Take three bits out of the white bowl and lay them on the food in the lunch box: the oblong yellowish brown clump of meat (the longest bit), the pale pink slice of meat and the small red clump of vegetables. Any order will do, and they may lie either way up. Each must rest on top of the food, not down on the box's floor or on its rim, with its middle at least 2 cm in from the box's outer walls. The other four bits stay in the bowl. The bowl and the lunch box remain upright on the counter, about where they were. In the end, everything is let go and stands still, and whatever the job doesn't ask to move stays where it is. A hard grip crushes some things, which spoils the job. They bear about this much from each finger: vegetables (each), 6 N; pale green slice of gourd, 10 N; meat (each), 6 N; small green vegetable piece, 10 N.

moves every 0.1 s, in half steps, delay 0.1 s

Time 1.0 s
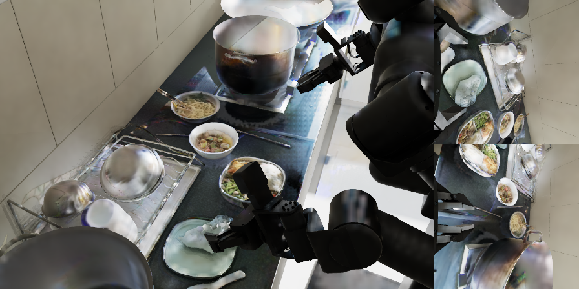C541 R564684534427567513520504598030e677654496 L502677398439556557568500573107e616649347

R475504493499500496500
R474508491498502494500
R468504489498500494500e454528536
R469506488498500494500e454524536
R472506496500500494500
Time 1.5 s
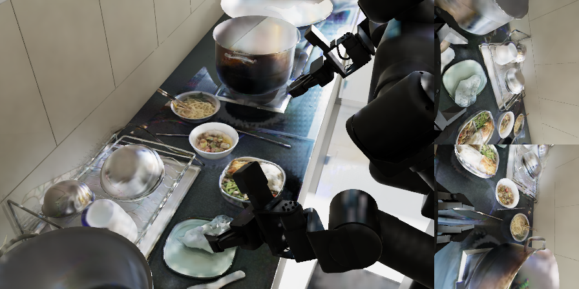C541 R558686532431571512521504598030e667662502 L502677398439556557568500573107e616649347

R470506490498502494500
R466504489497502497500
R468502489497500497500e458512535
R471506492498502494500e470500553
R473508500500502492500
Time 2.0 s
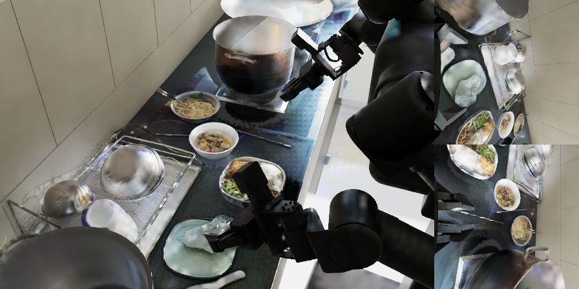C541 R552687529435575512523504597030e654667507 L502677398439556557568500573107e616649347

R471510494498500492500
R471508492498502492500
R472510491498502492500e466500533
R470510490498500492500e471494538
R472512491498500492500
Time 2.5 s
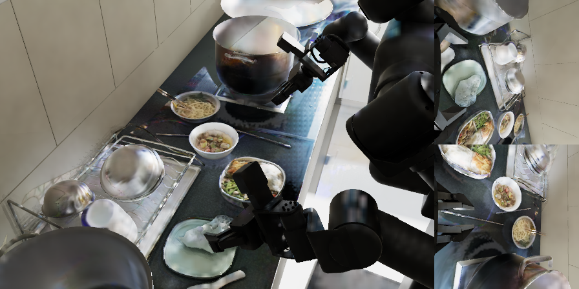C541 R546690527441580512525504597030e645668517 L502677398439556557568500573107e616649347

R479508492
R479508494498500494500e490480545
R476508490498502492500e488472558
R477514492499502490500
R474512489497500490500
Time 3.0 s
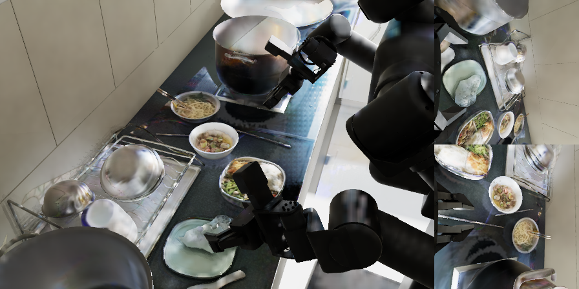C541 R540692525446583511527505596030e640664526 L502677398439556557568500573107e616649347

R472510489497500490500e467478543
R471510492498502492500e470472548
R480510495500500494500
R481510491500500492500
R477510492499502490500
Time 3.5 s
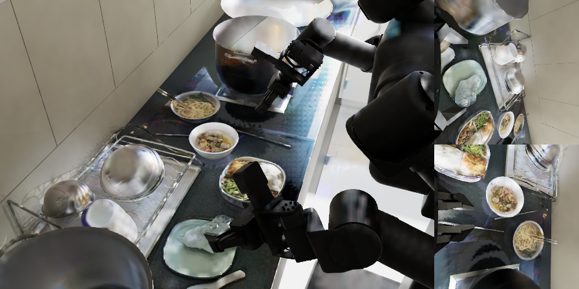C541 R534695522452587510528504596030e632661534 L502677398439556557568500573107e616649347

R471510488497502490500e458482527
R469510488497502490500e459476531
R473510493499502490500
R477508494498502492500
R476508490498502492500e463482517
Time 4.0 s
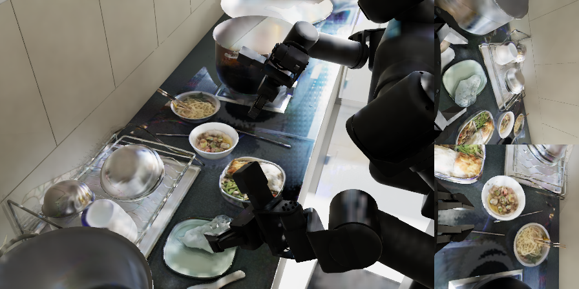C541 R528698520460591509530504595030e622658538 L502677398439556557568500573107e616649347

R474512491497502490500e459476523
R475512493499502488500
R475512493499502488500
R474510489497502490500e456478513
R474510491497502488500e456470519
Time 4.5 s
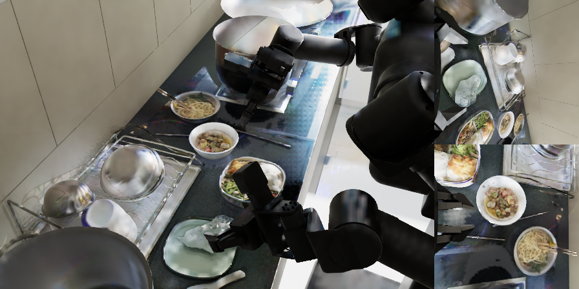C541 R523701517469595507533504594030e612655540 L502677398439556557568500573107e616649347

R474510497499502488500
R473510493499502488500
R476510488497502488500
R483506492498502492500e469470515
R484506496498502492500e468464520
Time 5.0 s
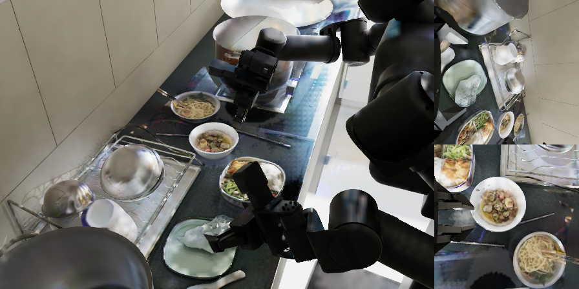C541 R517703514479598504535503594030e602652540 L502677398439556557568500573107e616649347

R485506504501502489500
R482508497499502490500
R483506492497502490500
R486506494497502490500e467468510
R491504496e476462517
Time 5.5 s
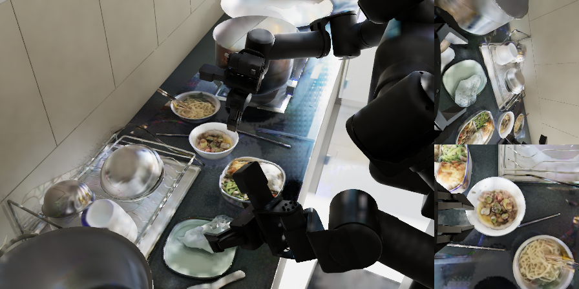C541 R514705513488599502537503593030e594647541 L502677398439556557568500573107e616649347

R492502507503500495500
R492504502500502494500
R489504497498502492500
R491504496498502492500e473468506
R491504498500502494500e473462508
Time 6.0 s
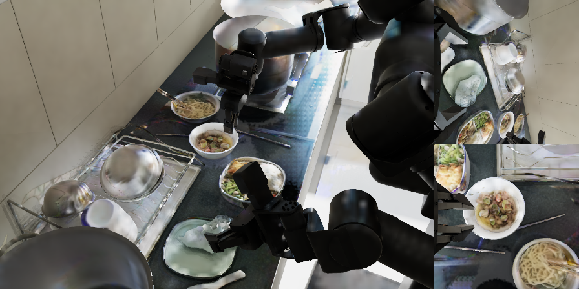C541 R512707512494600500539502592030e589642542 L502677398439556557568500573107e616649347

R490502507503500495500
R493502504
R493502498499500496500
R493504496e479476500
R490504495499500498500e478472502
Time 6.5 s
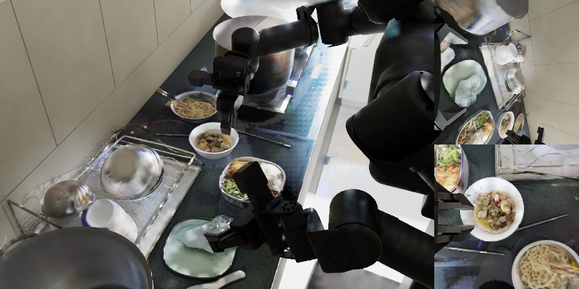C541 R510708512498600500539501592030e584637542 L502677398439556557568500573107e616649347

R490502503501500498500
R490504501
R491504496499502498500
R495502497
Re490486501
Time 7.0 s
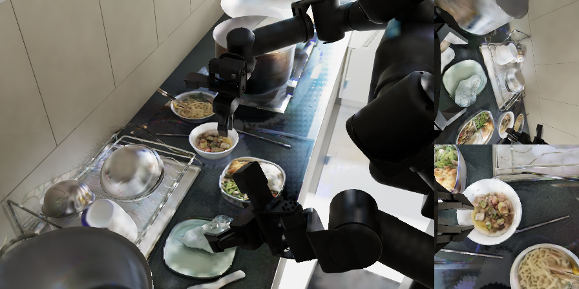C541 R508709511500600499540501592030e580634541 L502677398439556557568500573107e616649347

Re492486502
R497498505
hold
hold
hold
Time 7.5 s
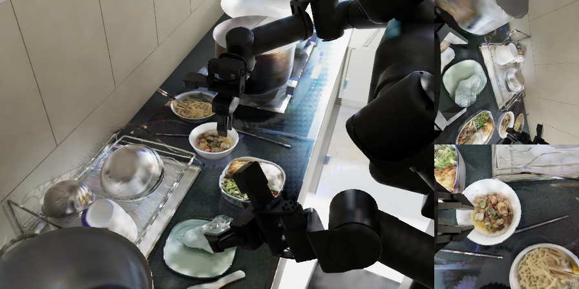C541 R508709511500600500540501592030e580632541 L502677398439556557568500573107e616649347

hold
hold
hold
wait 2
R499510498
R499520498
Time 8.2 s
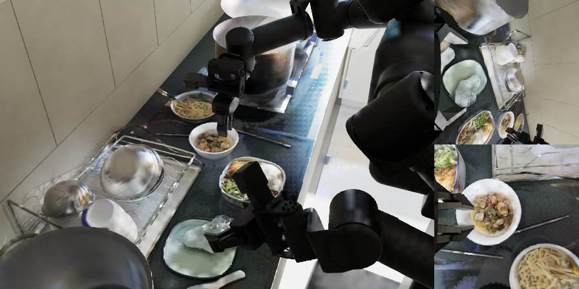C541 R508709511499600500540501592030e580632541 L502677398439556557568500573107e616649347

R499526498
R502524499
R502522499
R501520498
R503518497e493496496
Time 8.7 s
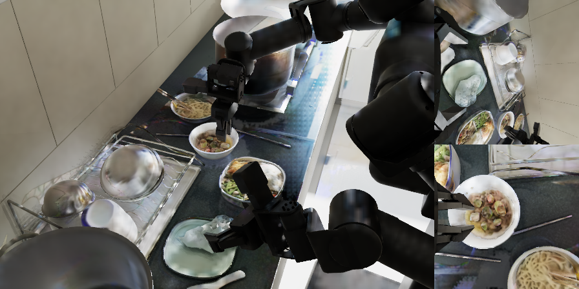C541 R507714511499600500541501591030e579633540 L502677398439556557568500573107e616649347

R503516497e493494496
R501512502
R498512501
R500510500
R502510499
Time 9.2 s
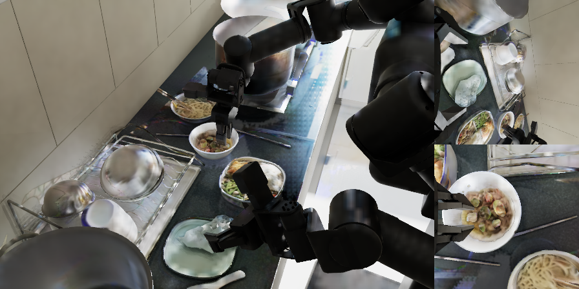C541 R507717511499600500541501591030e578633539 L502677398439556557568500573107e616649347

R502512499
R501514498
R504514499
R504514499
R504512499
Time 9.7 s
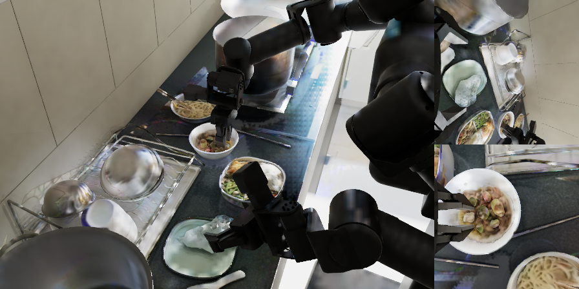C541 R507719511499600500541501591030e577634538 L502677398439556557568500573107e616649347

R503512497
R503514497
R504512499
R504508499
R504504499
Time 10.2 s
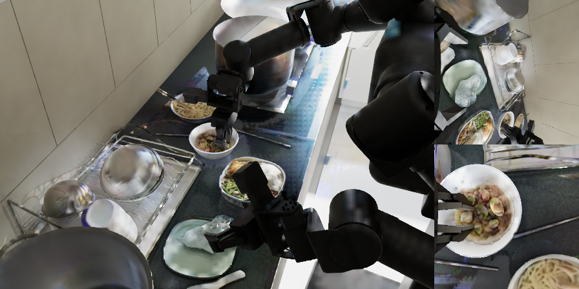C541 R507721511499600500541501591030e577634537 L502677398439556557568500573107e616649347

R503502497
R503502497
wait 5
R500500500500502500490
R500500500500502500490
R498500501500500500493
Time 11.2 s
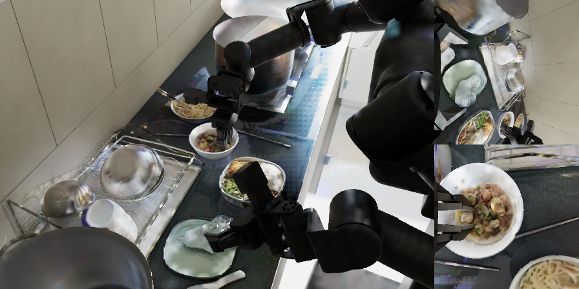C541 R508722511500600500540500591025e577635537 L502677398439556557568500573107e616649347

hold
hold
hold
R498486501
R498474501
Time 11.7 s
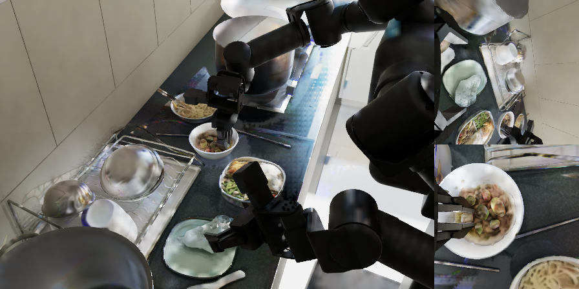C541 R508722511500600500540500591021e577634537 L502677398439556557568500573107e616649347

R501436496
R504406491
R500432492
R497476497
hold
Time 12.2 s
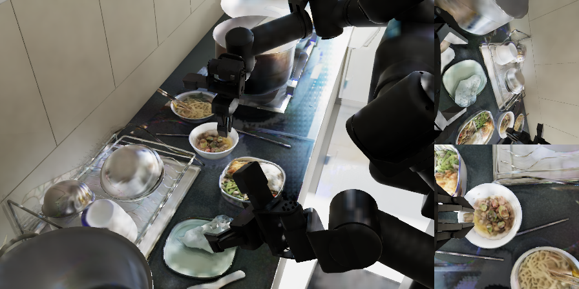C541 R508708509500600500540500591021e579631541 L502677398439556557568500573107e616649347

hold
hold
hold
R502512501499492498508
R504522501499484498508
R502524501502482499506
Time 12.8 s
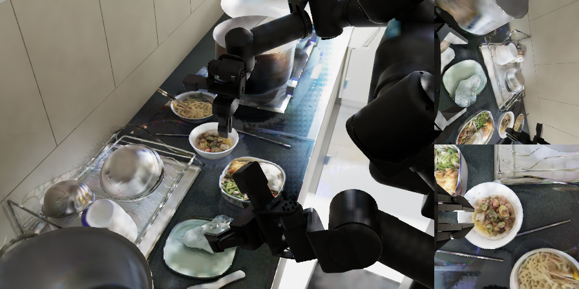C541 R508709509500600499537501593025e578631541 L502677398439556557568500573107e616649347

R500520500502484499500
R500512500500490500500
R500512500500490500500
R500514500500488500500
R502516499500488500500
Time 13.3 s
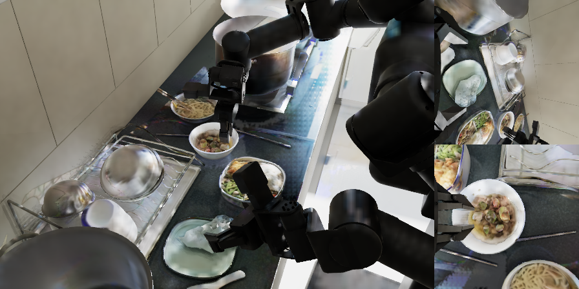C541 R509714509500600500526500597028e576631539 L502677398439556557568500573107e616649347

R500514500500488500500
R500512500500490500500
R499510498500492500500
R502510499500492500500
R500506500500494500500
